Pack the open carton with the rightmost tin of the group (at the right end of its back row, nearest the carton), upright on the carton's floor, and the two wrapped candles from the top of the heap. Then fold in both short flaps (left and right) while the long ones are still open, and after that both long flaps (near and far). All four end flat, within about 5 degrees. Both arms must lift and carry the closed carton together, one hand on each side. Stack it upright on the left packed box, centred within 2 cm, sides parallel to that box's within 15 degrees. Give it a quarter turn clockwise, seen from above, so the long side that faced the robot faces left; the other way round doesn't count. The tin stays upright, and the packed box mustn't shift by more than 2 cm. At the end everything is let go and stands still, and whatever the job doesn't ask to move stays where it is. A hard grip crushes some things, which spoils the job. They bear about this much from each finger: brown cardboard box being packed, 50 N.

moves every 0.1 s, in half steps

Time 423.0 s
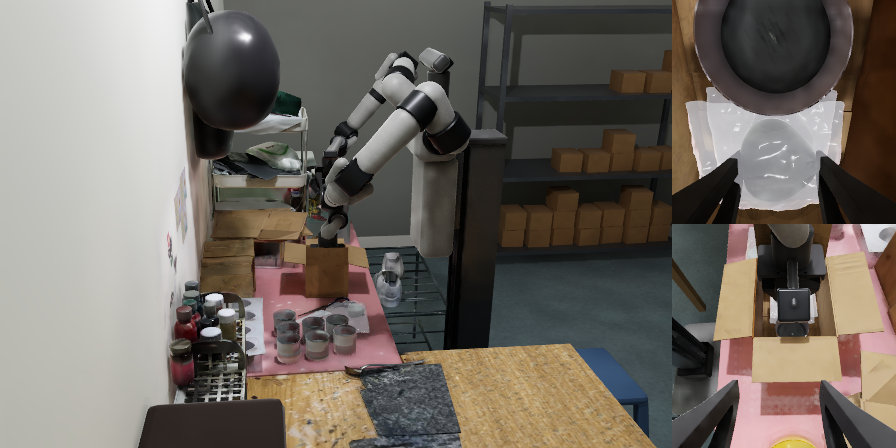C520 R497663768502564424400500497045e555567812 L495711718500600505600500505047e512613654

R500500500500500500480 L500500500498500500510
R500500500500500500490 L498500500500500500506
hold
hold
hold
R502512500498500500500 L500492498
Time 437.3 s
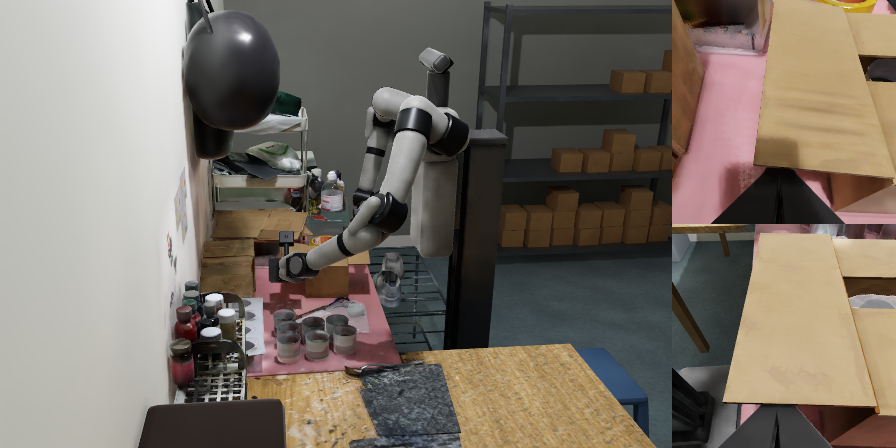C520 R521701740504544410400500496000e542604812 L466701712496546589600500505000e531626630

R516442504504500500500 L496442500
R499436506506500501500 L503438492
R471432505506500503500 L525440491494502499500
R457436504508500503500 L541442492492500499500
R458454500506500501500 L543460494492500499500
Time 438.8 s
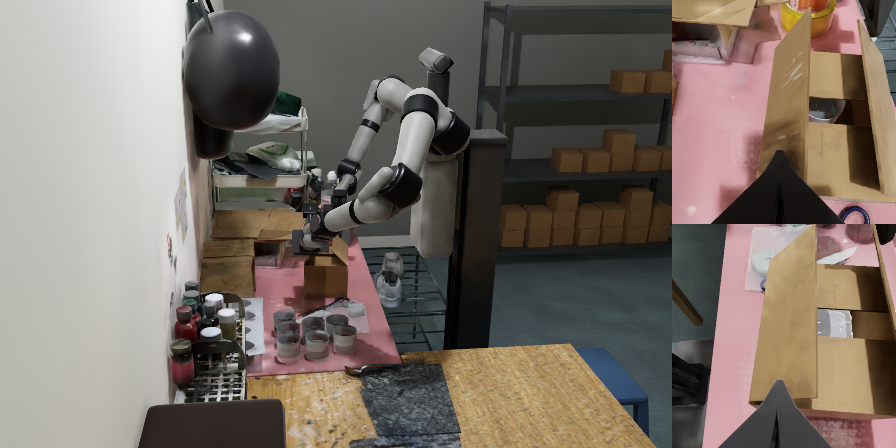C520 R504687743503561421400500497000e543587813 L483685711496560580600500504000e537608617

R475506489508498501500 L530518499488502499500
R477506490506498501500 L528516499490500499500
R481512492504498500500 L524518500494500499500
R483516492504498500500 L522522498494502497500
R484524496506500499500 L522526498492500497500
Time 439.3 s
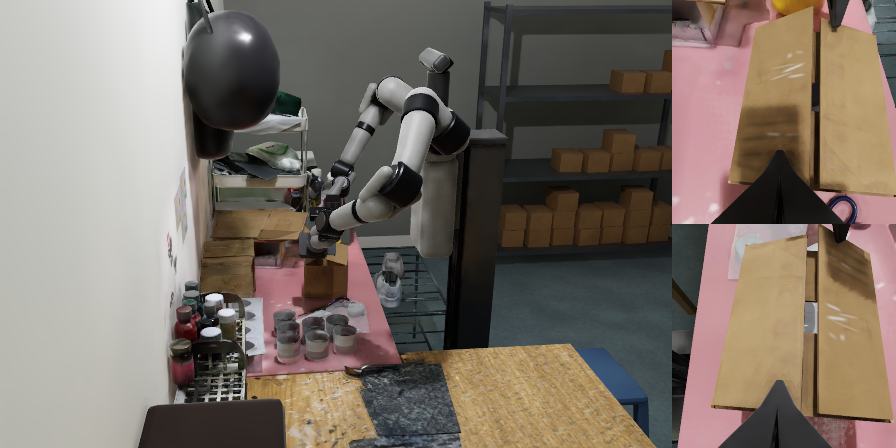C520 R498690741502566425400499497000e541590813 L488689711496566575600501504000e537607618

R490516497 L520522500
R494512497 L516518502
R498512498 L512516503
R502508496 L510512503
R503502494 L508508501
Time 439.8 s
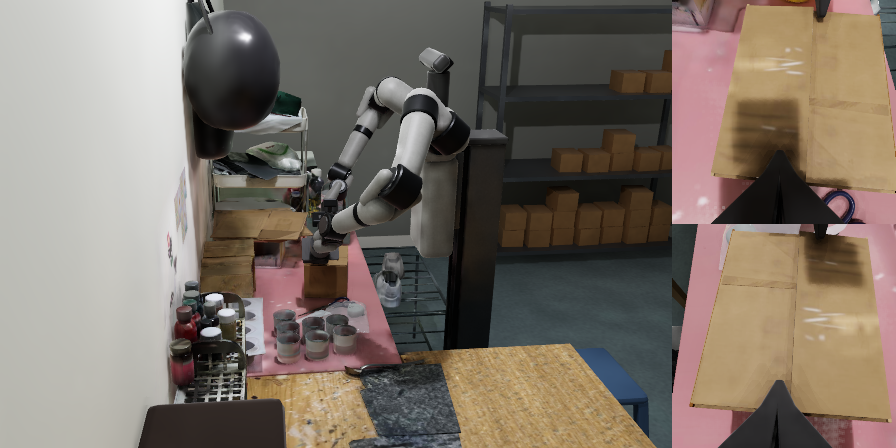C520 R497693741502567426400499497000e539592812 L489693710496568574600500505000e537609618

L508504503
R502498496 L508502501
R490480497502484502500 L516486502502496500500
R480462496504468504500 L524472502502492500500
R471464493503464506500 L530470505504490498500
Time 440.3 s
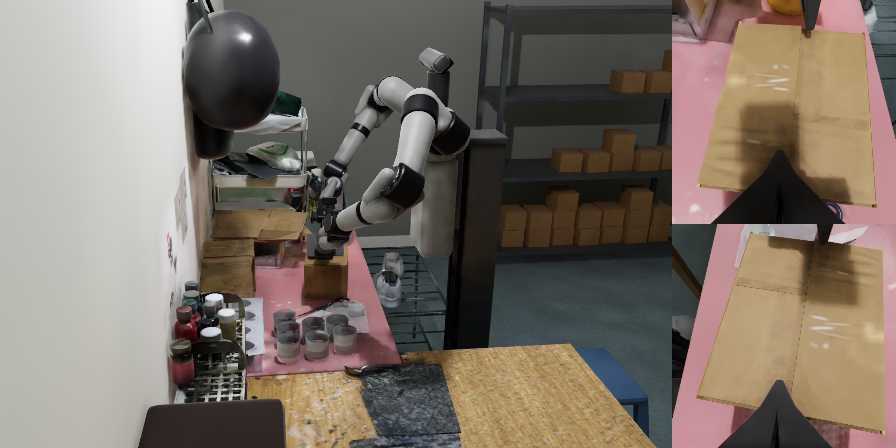C520 R495690741512568428401499484000e538592812 L492689712493566575600501508000e538607617

R469472491503466508500 L523480496502486500500
R487488491502476504500 L518490498500490498500
R487494489502476504500 L524496502500490498500
R481498490504468504500 L524498504502488500500
R481494490504478504500 L526500505502492498500
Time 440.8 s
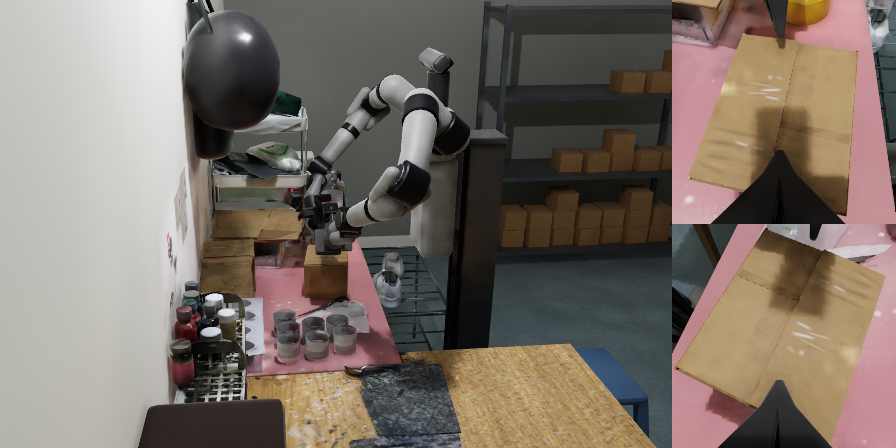C520 R490688740525571434408496461000e533595810 L496687713485565575598502517000e541606615

R484494484502478504500 L526506505500490496500
R483498488504470504500 L525504507502488498500
R483496490502476504500 L525502507502492498500
R484494484502476504500 L526504505502492498500
R483498488504468504500 L525500507502488500500
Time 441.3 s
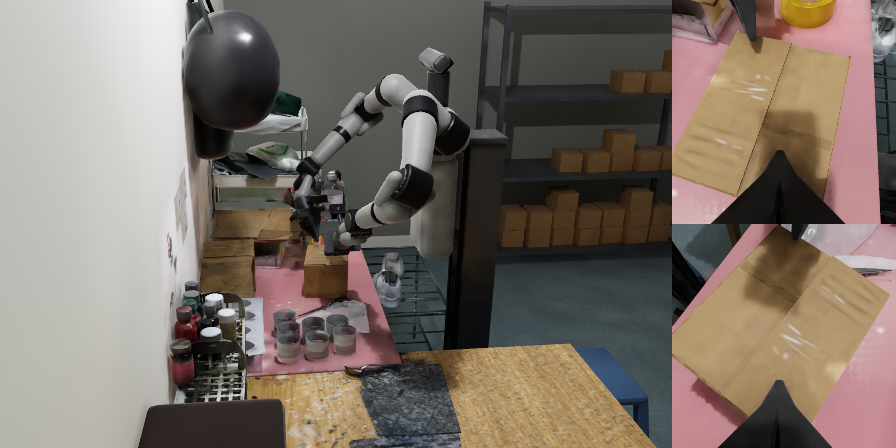C520 R487689738536574443419495442000e528599807 L501687715478563574596502526000e543608614

R483496490502478504500 L525502507502492498500
R484494484502476504500 L528504505502492498500
R485498488504468504500 L524502504502488500500
R483498490504478504500 L525502507502492498500
R486494480502476504500 L525504509502492498500e519522496
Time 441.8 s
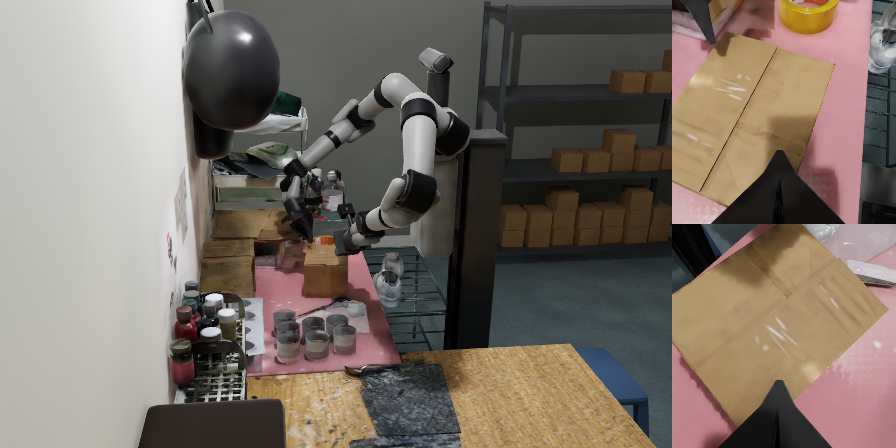C520 R483689736544577453433494426000e522604802 L506688717472562574594502534000e546611614

R485500486504468504500 L523504508500488500500e523526496
R485498488502478504500 L523504506502492496500
R490498481502476504500 L517504508502492498500
R489502487506468505500 L515506508502488500500
R487500491504478504500 L513502511502492500500
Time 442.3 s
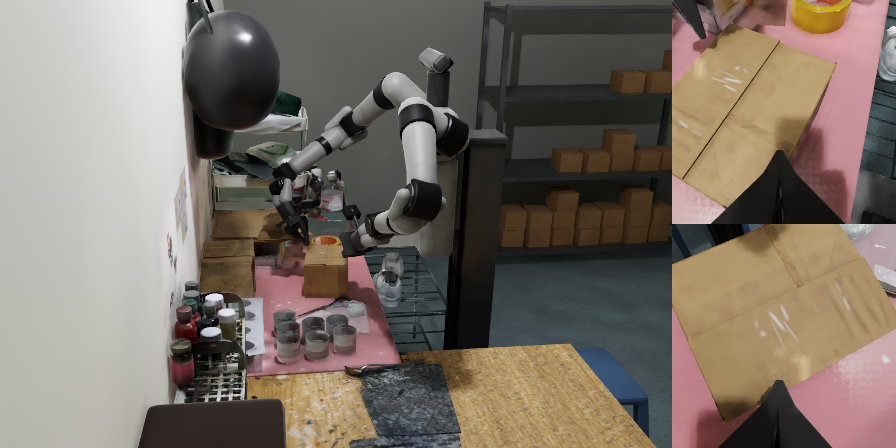C520 R480690734551579466450496414000e516609796 L509689717465561571590502543000e549615614

R490496481500478504500 L516504516502494498500
R491502487504474504500 L512504517502492500500e520534504
R489504491504476504500 L514504516504492500500e526536505
R494498481502476504500e472494461 L513506513504492498500
R491500487504478502500e470486461 L505506511502492498500
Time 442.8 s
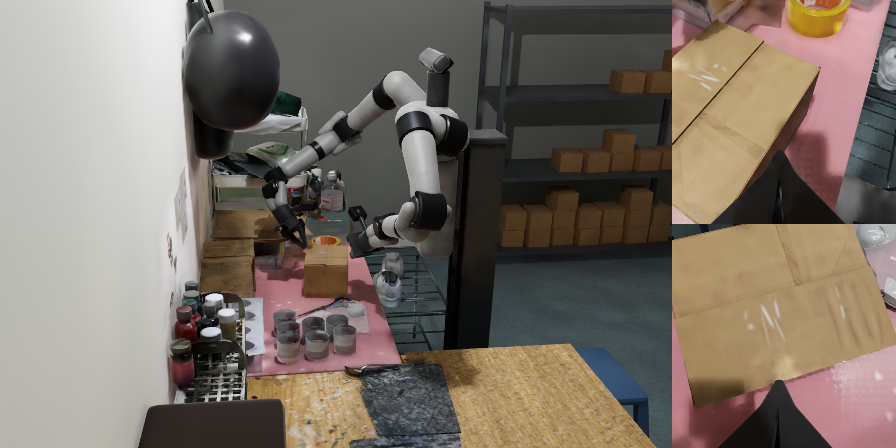C520 R478691731554581478468496405000e511611788 L513691721461560570587501549000e553623616

R489500487504480504500 L501506510502492500500
R491498485502482504500 L503506510502494500500e521532506
R495500489502484502500 L503506508500494500500e528532505
R495500493502484502500e479482466 L507504511
R495500493502484504500e478474463 L507506509502496498500
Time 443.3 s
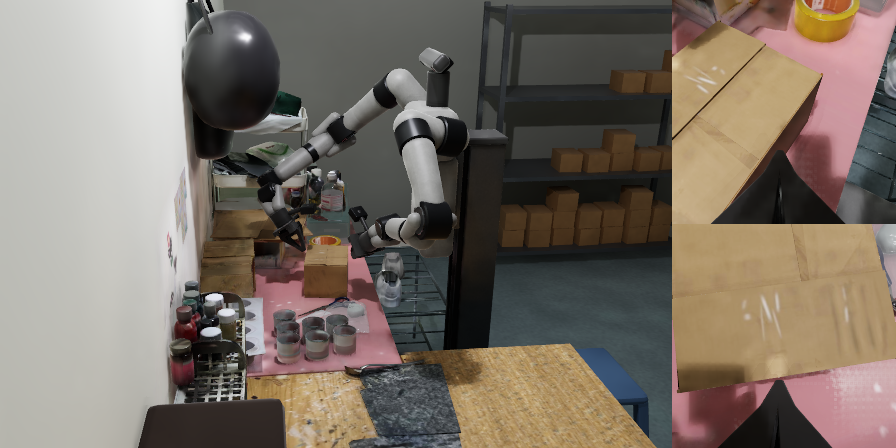C520 R478693729555582488482498402000e506611781 L513692723457559568585501553000e556629617

R491496489502486504500 L501504506502494500500
R489494487500488504500 L501504508e525528509
R495500491502488502500 L499504508500496500500e529528507
R496502496502488502500e485484466 L509504511502496498500
R497500494502486502500e482478460 L511506511502496498500
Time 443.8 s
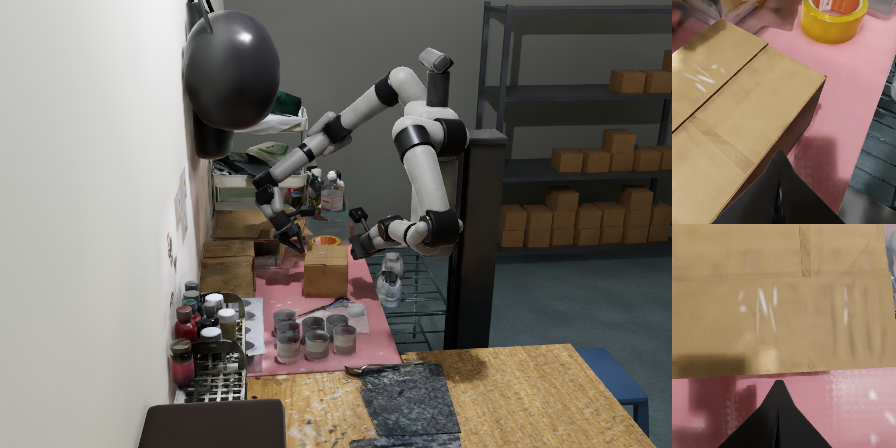C520 R477694728555583494492499400000e503609774 L513693725453559566582501557000e561634619

R491496489502486504500 L503502510502496500500
R490494485502486504500 L503504508502496500500e529526511
R495500491502484502500 L503504508502496500500e537528512
R496502496502486502500e488488463 L509504511502496496500
R498500496500492502500e491486471 L511504509
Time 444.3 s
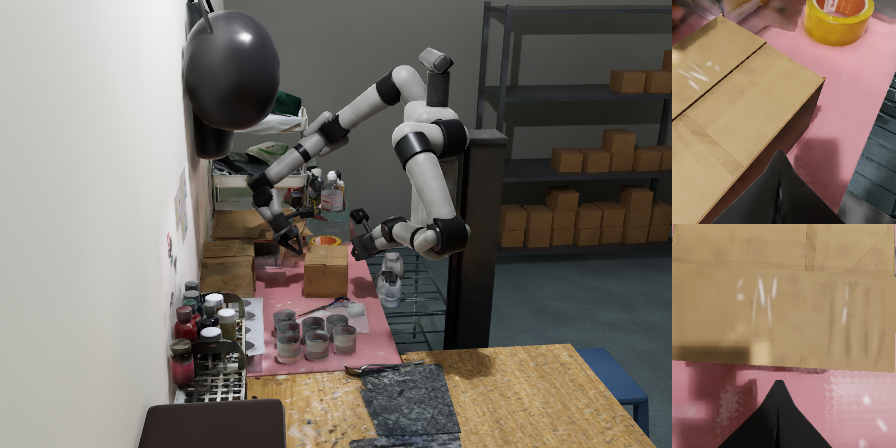C520 R476694726554584501502500400000e500607766 L513694726451558565580501560000e565638621

R496496496 L502498504
R494492495
R498494498
R498496498
R496496498
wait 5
R502510502500504500540 L500512498500502500500
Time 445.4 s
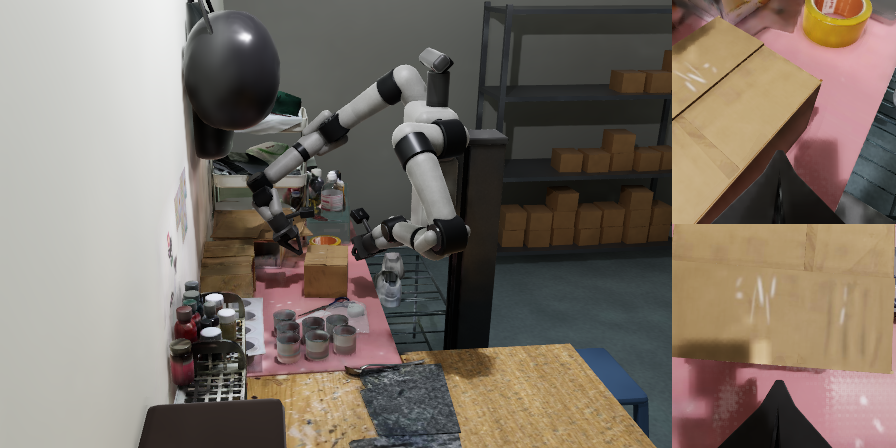C520 R475694725553585501504499400000e500606765 L513694727451558565580500560000e565639622

R502522504500506500540 L501524494500506500500
R502528504500508500540 L501532492500508500500
R505534507500510500529 L499530494500508502500e520508502
R508532503500510498516 L501526494500508502500e524512502
R506530503500506498507e501512490 L508530499
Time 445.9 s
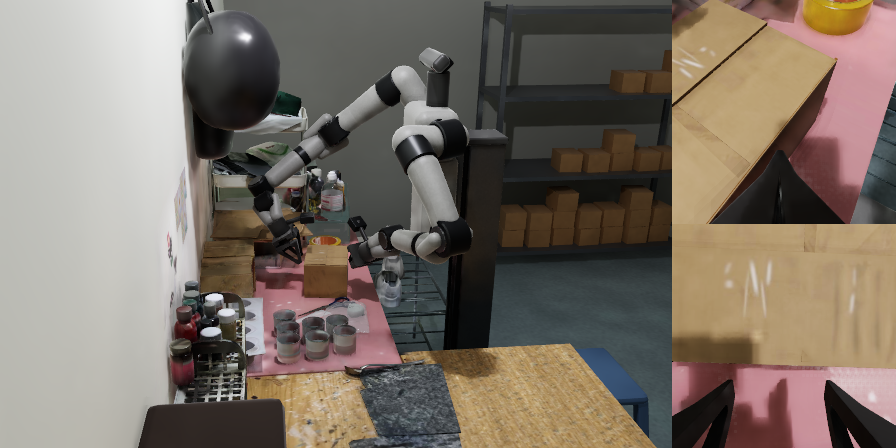C520 R474699726551586498498499400057e500609765 L512700725454558567583502556000e568640622

R506532503e500514484 L506532501
R510532497 L498534500
R513530493 L494524503e521520514
R516520500 L488510503e521518512
R522512500 L484500500502498500500
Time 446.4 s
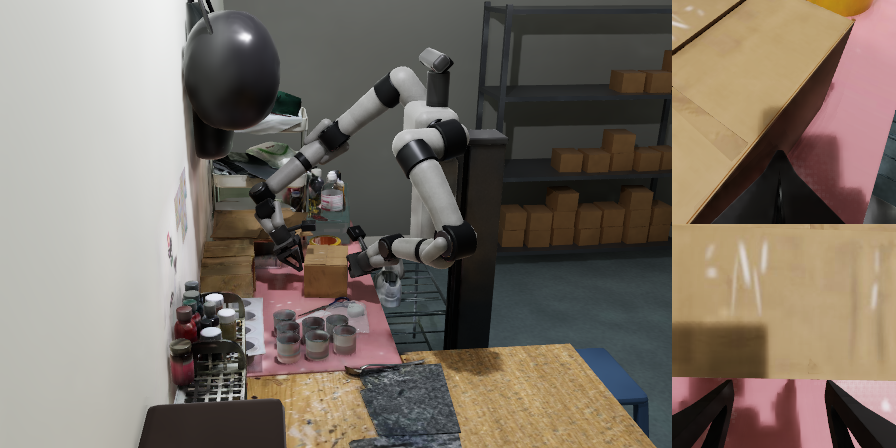C520 R476704725552586498498499400057e501612763 L511707724454558567583501555000e571643624

R524508498500498498500 L477492504502498502500
R520508504 L470490499501496506500
R518508504500498496500 L464488494501496508500
R522510504501496494500 L457486489499494510500e507510507
R522510502501496494500 L459486490499494510500e511512507
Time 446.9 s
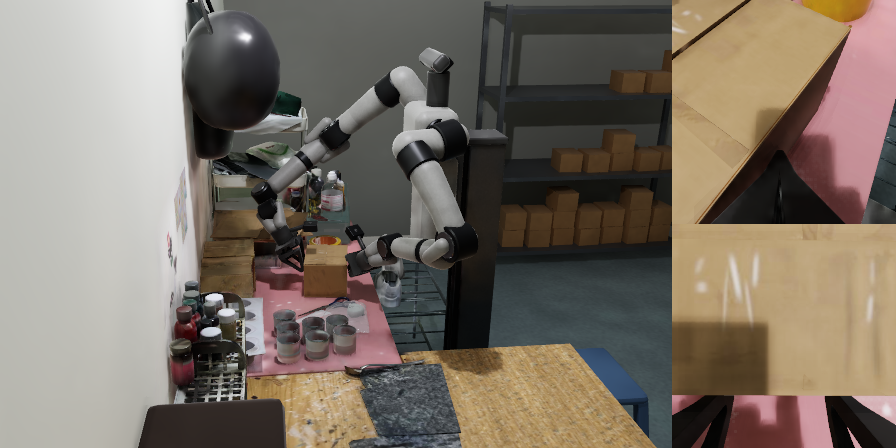C520 R477704726551586498497500400057e501611765 L510706726456558568583499555000e572644625

R522506504501496494500 L459478492499494512500
R522504502 L459472492499494512500
R522492502 L461460492501494512500
R520482502 L460448494501494512500
R522470500 L461436492501494512500
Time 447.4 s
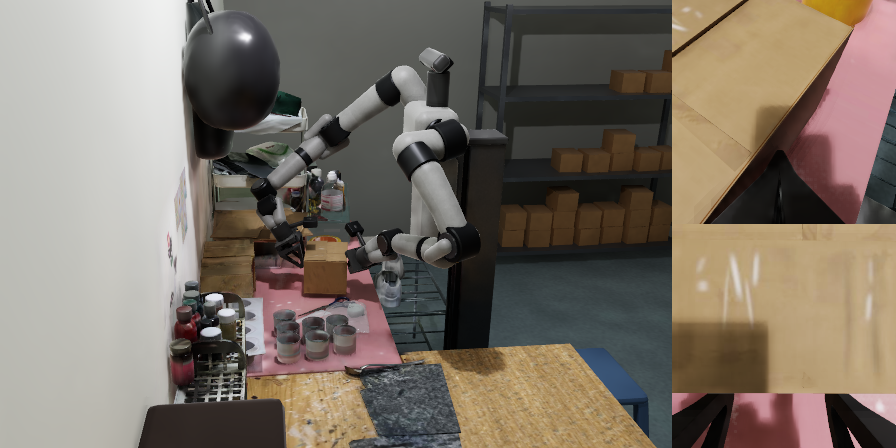C520 R477701726551586499498500400057e501609766 L510704726456559568583499555000e573644625

R522466502 L463430492501494514500
R520482500 L461446492501494514500
R520500502 L461466492501494514500
R526512503 L465478492501496512500
R526512503501496494500 L465478492501496512500
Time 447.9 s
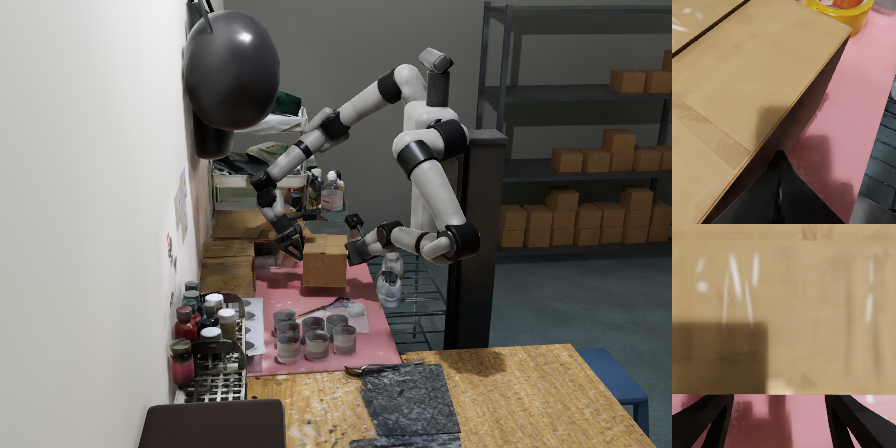C520 R476696726551586499497500400057e501604768 L510698726455558568583499555000e573643623

R526512501499496494500 L465476492501496512500
R526512501499496494500 L465476492501494512500
R524512500499496494500 L465476492501494512500e500504502
R524512500499496494500 L464476494501494512500
R524512500501496494500 L465478492501496512500
R524512502 L465478492501496512500
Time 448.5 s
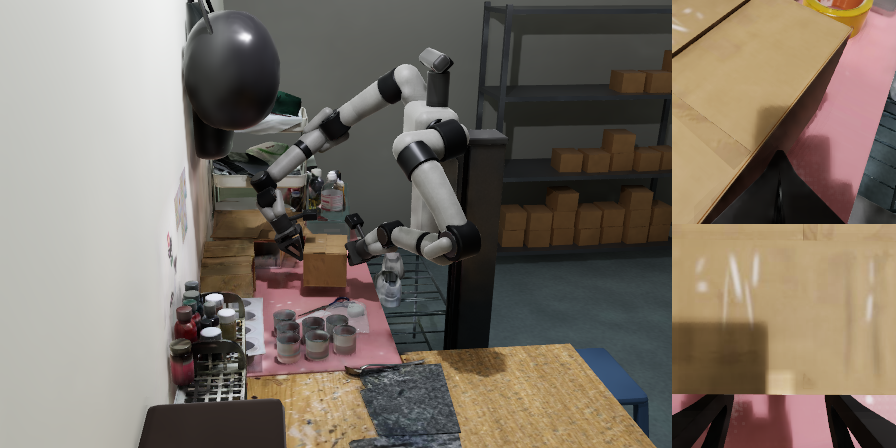C520 R477695726551586499498500400057e501604768 L510698726455558568583499556000e573643624

R524512502 L463478492501496512500
R524474504499504494500 L461440486499498512500
R521438506499512494500 L460400480499502512500
R506420505497522494500 L442384474498506516500
R497432508499530494500 L433394469498508516500
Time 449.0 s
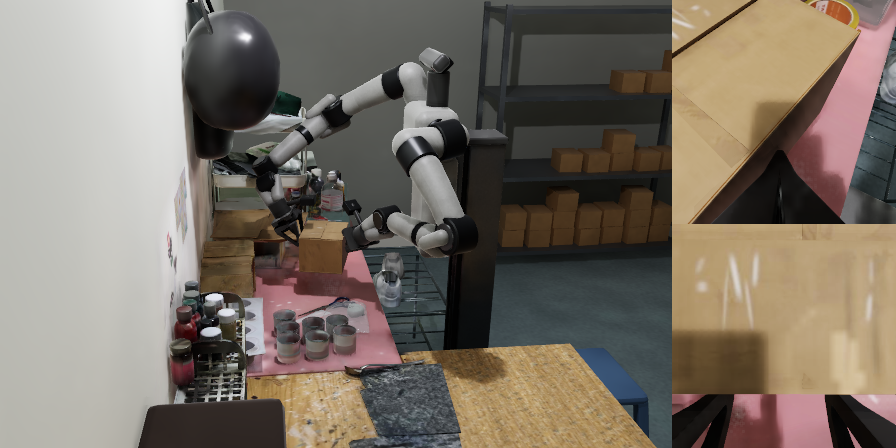C520 R475683727551586491484499401057e503595775 L508685723460559570586498551000e569636618

R500446502499532492500 L433414463497510512500e428416456
R500448498497530494500 L431420463495512512500
R503468492497520494500 L435438471497508514500
R505484488497510494500 L442456480499504514500e461448486
R510496481497506492500 L449466485499502510500e463450490
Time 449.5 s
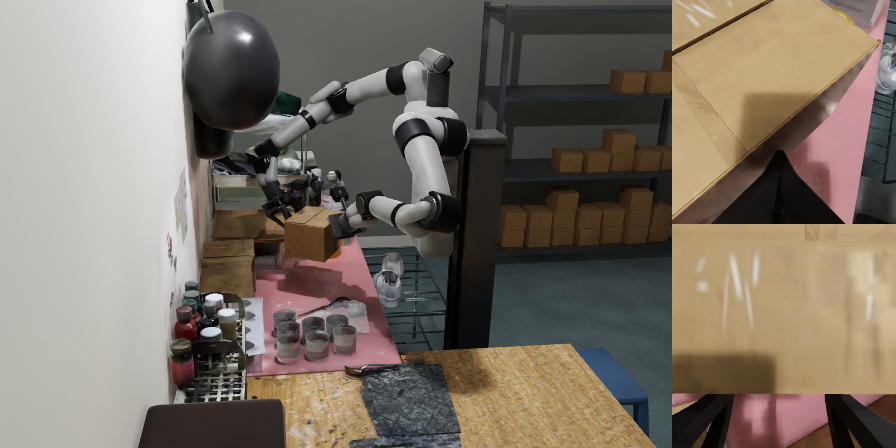C520 R469673729548586480462499408057e506586780 L500675716468562572590498543000e558621611

R506494479495508493500 L445462484499502512500
R506492479495506493500 L445462484501502512500
R506492479495506493500 L447464486503502512500
R504494478495506493500 L445466486503502512500e472456497
R504496476495506493500 L445468488501502512500e468452499
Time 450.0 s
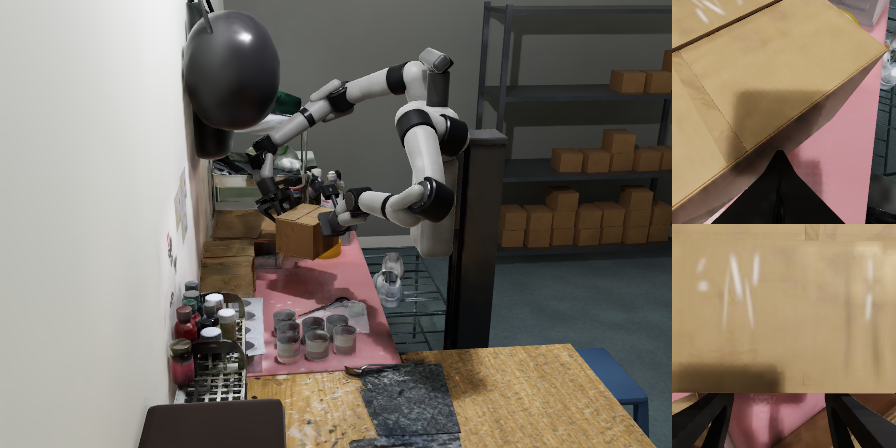C520 R465670728546585474453499412057e506586781 L495672713471562572592498539000e553613610

R505496474495508493500 L443468488499504512500
R503498472495508493500 L446466494503504512500
R503496470494508495500 L448466497505504511500
R505496470494504495500 L452466499505504511500e479474504
R505498468492504495500 L454468499505504511500e477472504
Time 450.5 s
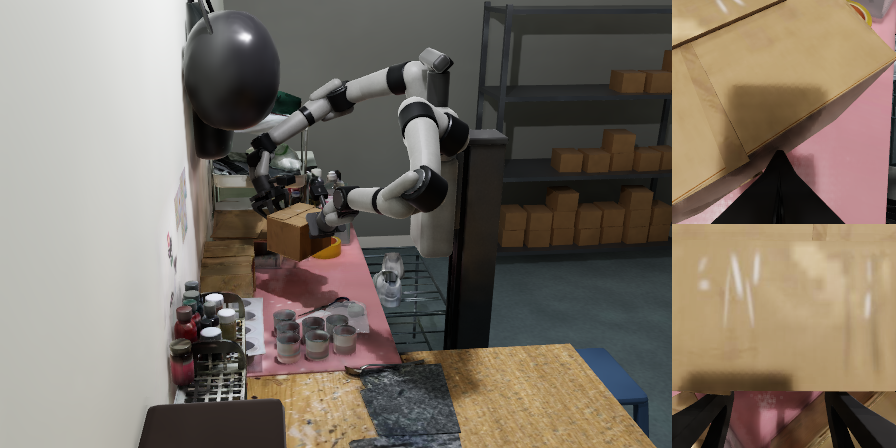C520 R461669728543585470444499417057e506585781 L488672708473564572593499536000e550607610

R504500466493506493500 L454468501503506512500
R502502464493506493500 L452470501503506510500
R502502462493506493500 L454472501505506509500
R502502460492506495500 L453472503505506509500
R502502460492506495500 L455472503505506509500
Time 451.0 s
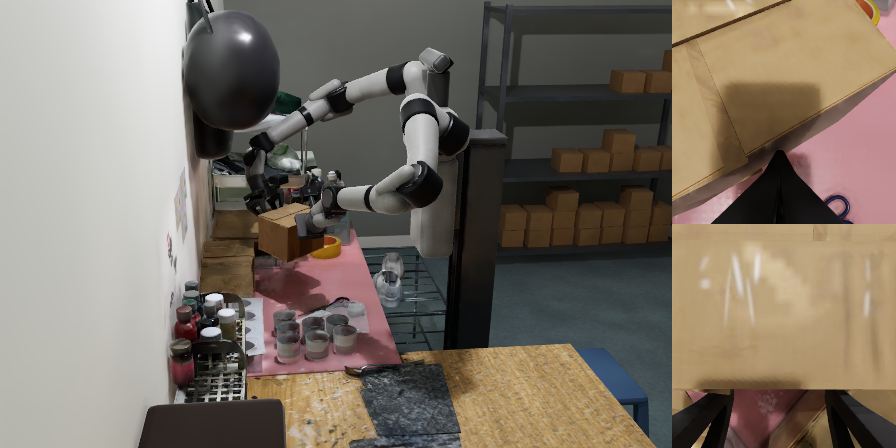C520 R456668727539585465435499424057e505586780 L480672704477566572595499532000e546605611

R502502460490506495500 L455470505505506509500
R502500458490506495500 L453468505505506511500
R502502458492506495500 L453468507505506511500
R501500456492506495500 L455468507505508509500
R501500456490506495500 L455468509505508509500
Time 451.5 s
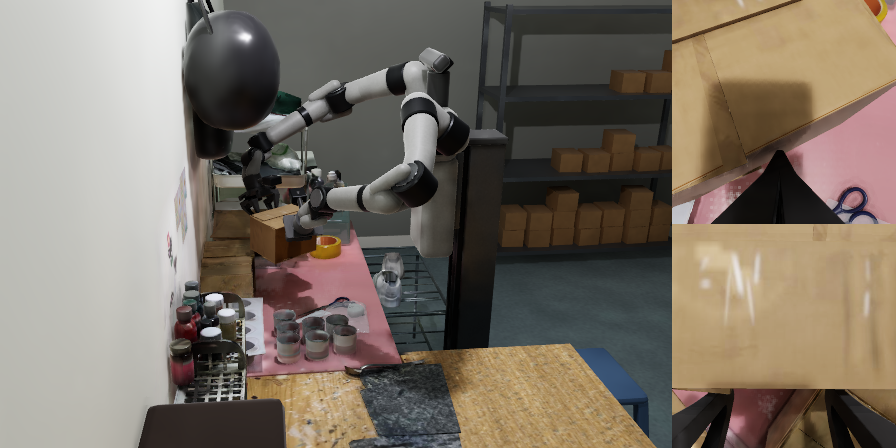C520 R451668726536585461427499431057e505586779 L473672701480567572596499528000e544605612

R503500454490506495500 L457468512505508511500
R503500454490506495500 L458470514507508509500
R503500452490506495500 L458468514507508509500
R501498450490506495500 L458468514507508509500
R501498448490504495500 L460468516507510509500
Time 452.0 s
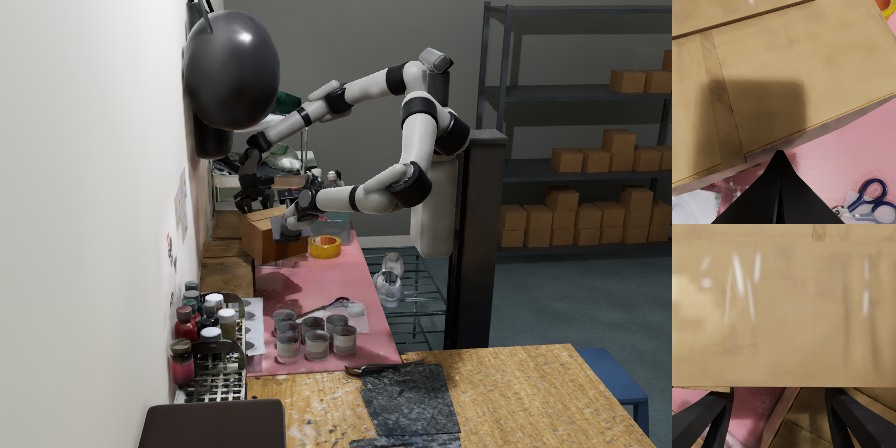C520 R447668725531585457420499440057e504586778 L466672697483567572597499524000e541606613

R499498448490506495500 L460468518505510509500
R501498448490506495500 L462468520505510509500
R501496448488504497500 L462466522507510509500
R502496446488504497500 L462468522507510507500
R502496444490506495500 L463468522507512507500
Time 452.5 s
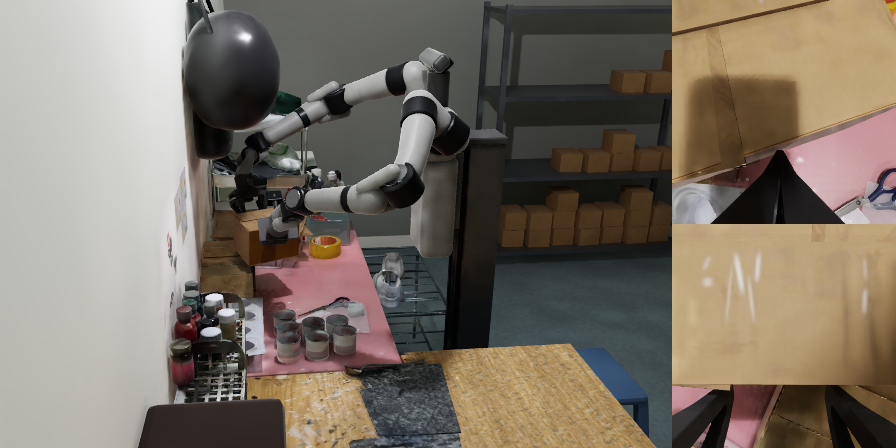C520 R442668723527584453414498449057e504587777 L459672694486569571598499521000e537607615

R502496442490506495500 L463468524507512509500
R500494442488504497500 L463468526507512509500
R500494442488504497500 L465466529509512507500
R502494442488504497500 L467466531509512507500
R502494440490504497500 L467468531507512507500
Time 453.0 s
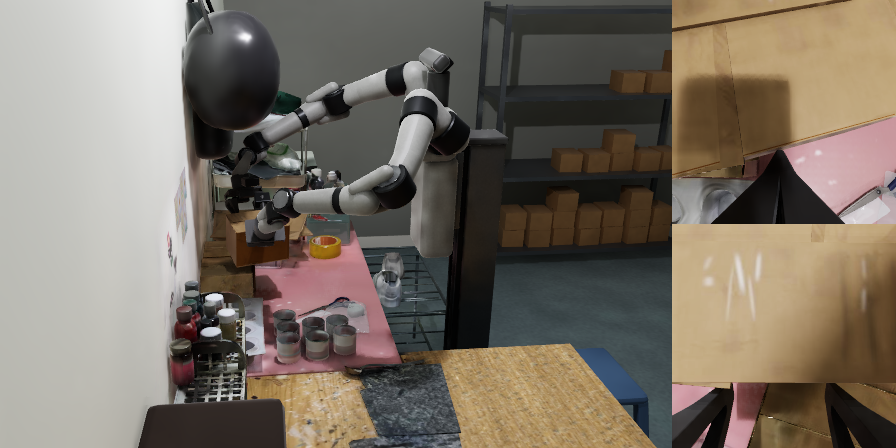C520 R438668722522584450409498458057e503587776 L451673691489570571599499517000e533608618

R502494440490504497500 L466468533507512507500
R500492438488504497500 L466466535509514507500
R500490438488504497500 L466466537509514509500
R501492436488504497500 L468468537507514507500
R508494439488500497500 L482468540509512507500
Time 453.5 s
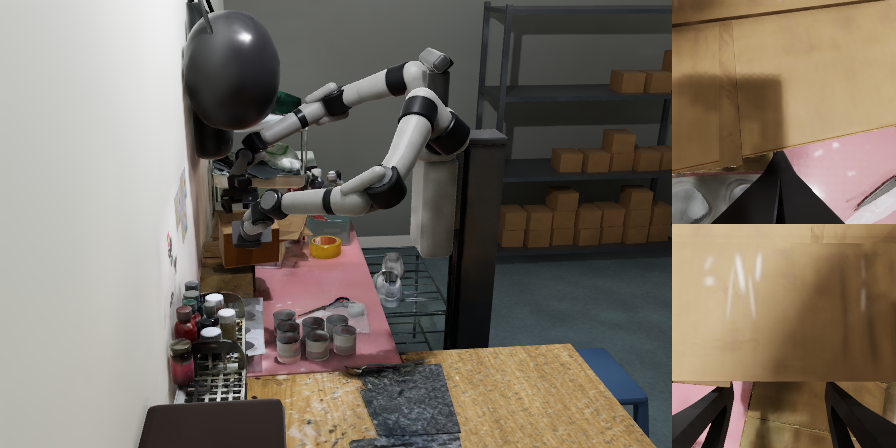C520 R434668720516583447406498467057e502588774 L444673688492571570599499513000e528610622

R508492439488500497500 L480466542509512507500
R505492436488502497500 L476468542509514507500
R501490434488506499500 L470470541507514507500
R503490432488506499500 L472470541509514507500
R505490432488504497500 L473470545510516505500
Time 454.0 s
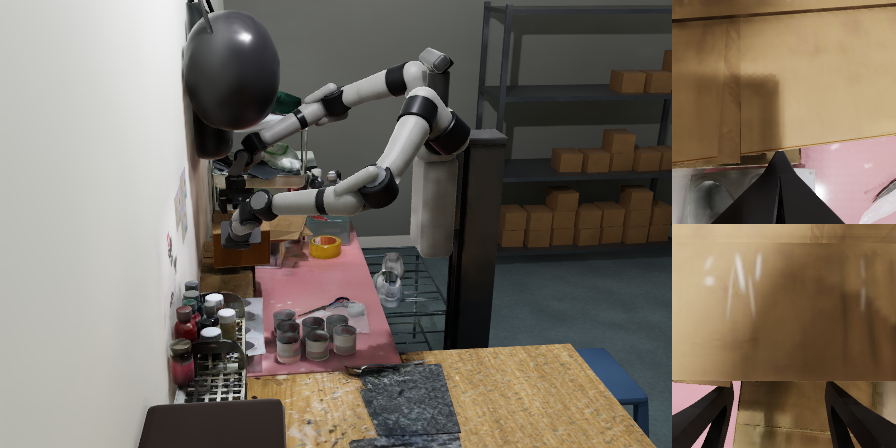C520 R430668718511583445403498477057e502588773 L437673686493572570600500510000e524611626

R507490434488502497500 L479472548510516503500
R501490432488498499500 L477472548510514505500
R497492429488496499500 L475474548509514507500
R497496427490496499500 L475478546510514505500
R499498430490496497500 L479482548510514505500
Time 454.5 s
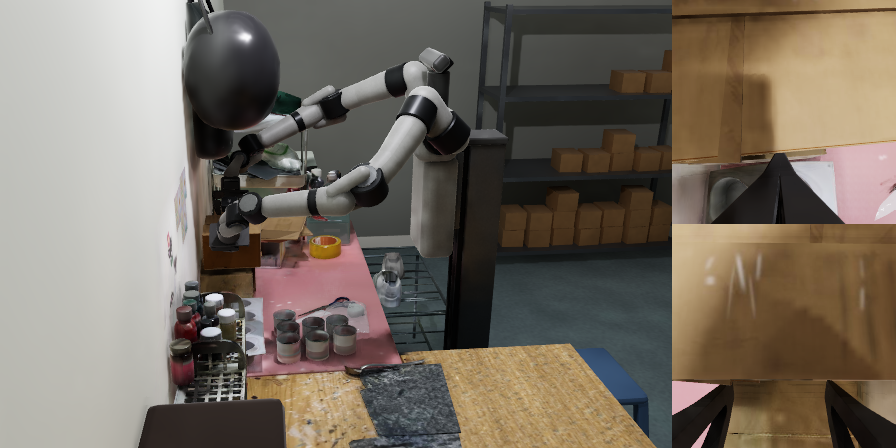C520 R426669716507583444401497484057e501590770 L430674683495572569600499507000e519612632

R499498430490496497500e489524473 L477480550510514505500
R497498429488496499500e489524473 L477480550510514505500
R505498432488494499500 L482478554510512505500
R515504435490492497500 L492484557510512505500
R517508435490490499500 L494488558509512507500
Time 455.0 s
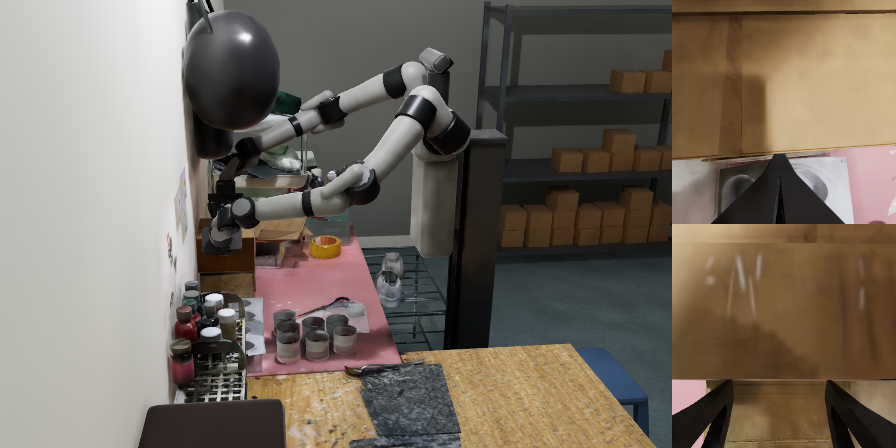C520 R422671715505583444401497488057e499593767 L427676682498572569600499505000e515612638

R519508434490490499500 L496490558509510507500
R521508432488488499500 L496490556509508507500
R521504432488488499500 L496488554510508505500
R523502430488488497500 L499488552510510505500
R523500438490490497500 L501488544508508505500
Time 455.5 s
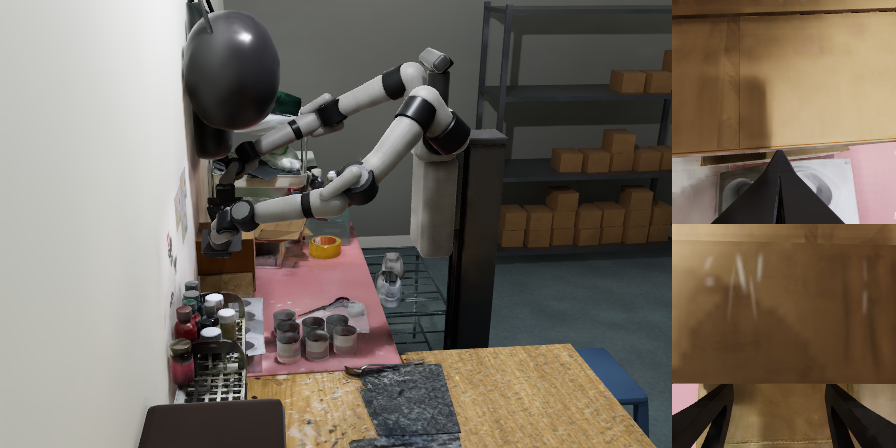C520 R421674716504583444401497488057e499595766 L426678683498572569600499504000e514613640

R522500444492490497500 L500490538508506505500
R521502450492492497500 L499488532508504505500
R521502454492492497500 L499490528506504503500
R520502458492492497500 L500490524506504503500
R518502464494494497500 L500490520506504503500
R517502468494494497500 L500492516504504502500
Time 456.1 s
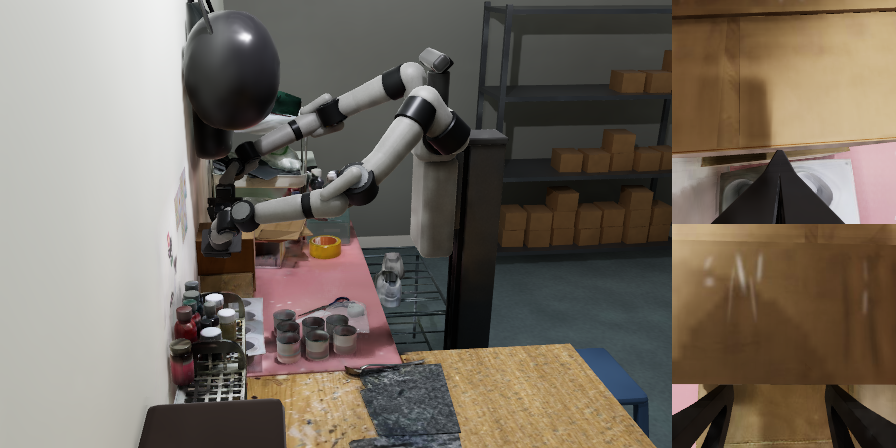C520 R421674716504583444401497488057e499595766 L426678683497572569600500504000e514613640

R517502472494494497500 L501494514
R515502473494494497500 L501494510
R514504477494496497500 L501496508
R514504481496496498500 L499496506502500502500
R512504485496496498500 L500496502
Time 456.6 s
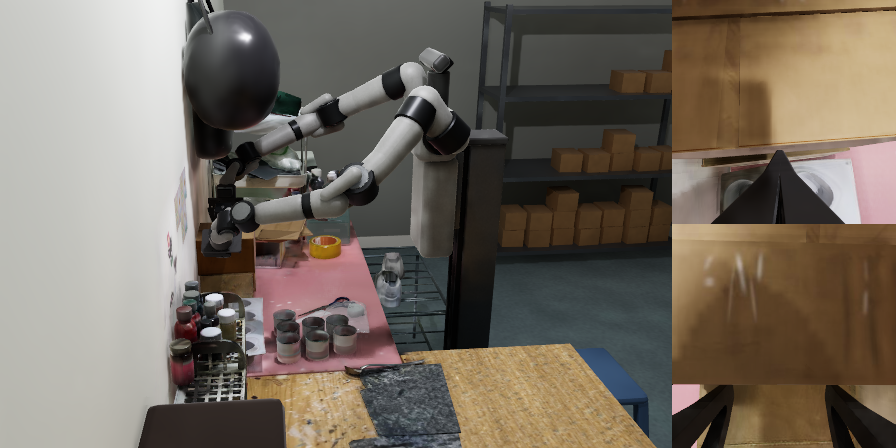C520 R422674716505582443401497488057e499595766 L426677683497572570600500504000e515613639

R511504487 L500496500
R511504491 L500498498
R509504495 L500500498
R508504499498498496500 L503500494
R508508503 L503500494
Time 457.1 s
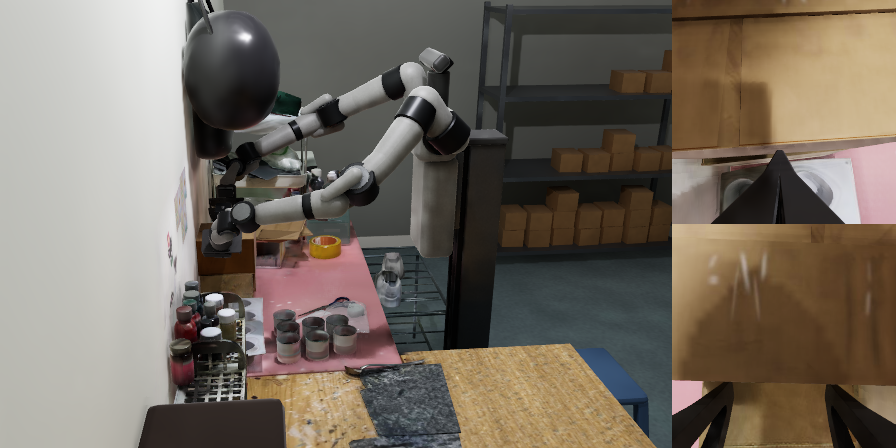C520 R422674716506582443401498487057e499595766 L426677682497571570600500504000e515614639

R506508505500500498500 L501500492500500500500
R506506505 L501500492
R503506506 L501500494
R504506500 L501500494
R504504500 L501500494
R504506502 L501502494
R504504500 L500502496
R504504500
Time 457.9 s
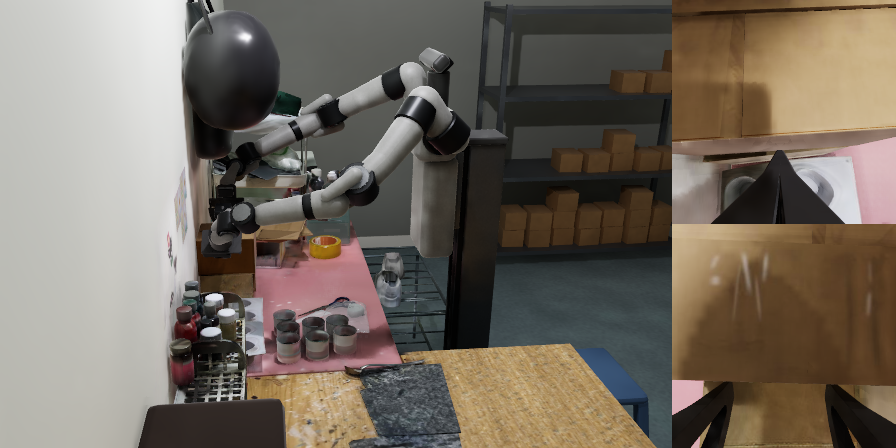C520 R422674716506582443401498487057e499595766 L426677682497571570600501504000e515613639

R504504498
R502504498
R502504498
hold
hold
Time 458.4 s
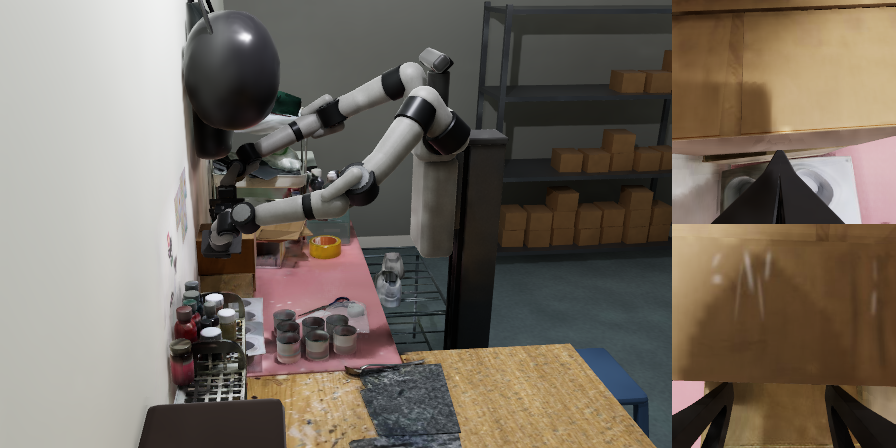C520 R423675717506582443401498486057e499595767 L426677682497571570600501504000e515613639

hold
hold
R501484526500502500512 L508484477500500500540
R501466550500502500512 L515468453500498498540
R523448565502502500508 L540452442498498500540
R541432567 L566448448496498500540
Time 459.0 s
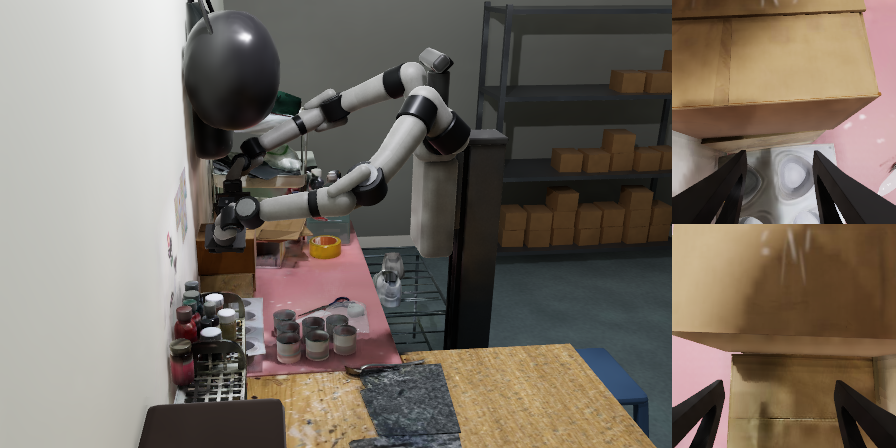C520 R429671723509581442401501485069e502591775 L432670676498570572600500503050e520610630

R561424551 L582442466498498500527
R570424541 L585442471496496500513
R539448528 L552468481
R502472516 L516492486
R489490507 L499504494
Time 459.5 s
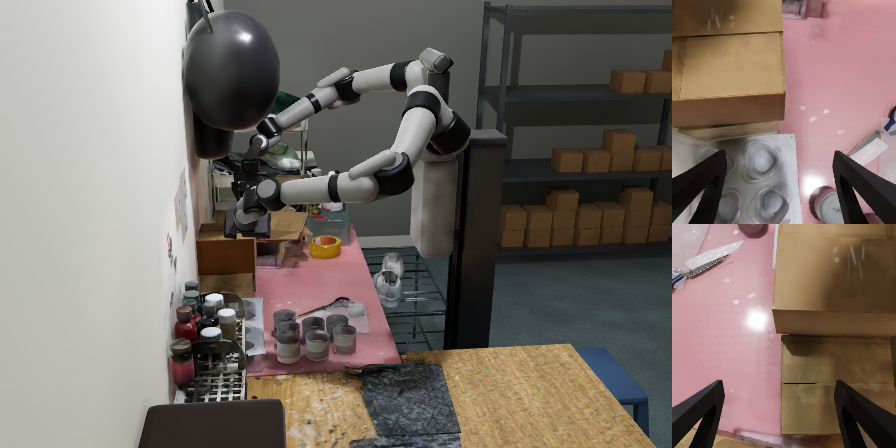C520 R439659731507582443401499486069e512578788 L445659671497571571600501503069e532600617

R496496500 L500506500
R496496500 L500506500
R494496499 L502504502
R496496500 L502504502
R498496498 L502504500
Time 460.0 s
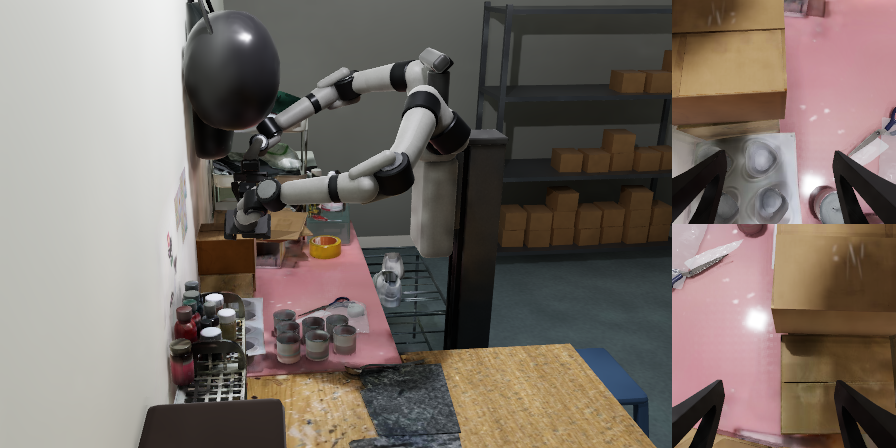C520 R439659731507582443401499487069e512578788 L445660671496571570600501504069e532600617

hold
hold
hold
hold
hold
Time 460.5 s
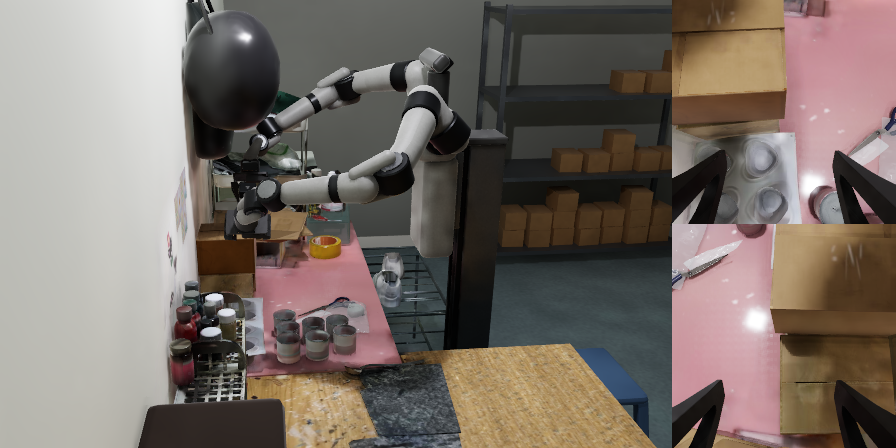C520 R439659731507582443401499487069e512578788 L445660671496571570600501504069e532600617

hold
hold
hold
hold
hold
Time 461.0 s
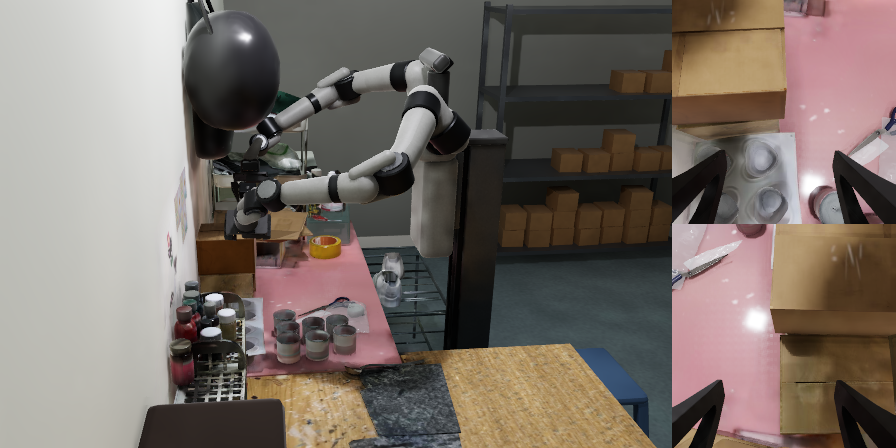C520 R439659731507582443401499487069e512578788 L445660671496571570600501504069e532600617

hold
hold
hold
hold
hold
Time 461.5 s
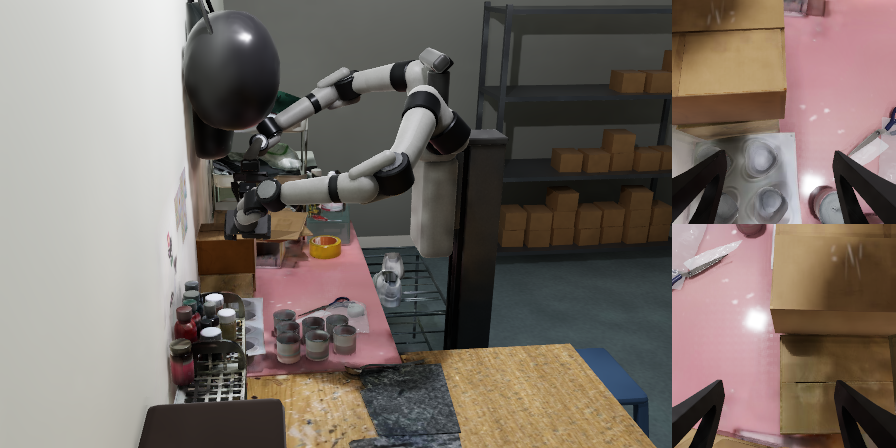C520 R439659731507582443401499487069e512578788 L445660671496571570600501504069e532600617

done
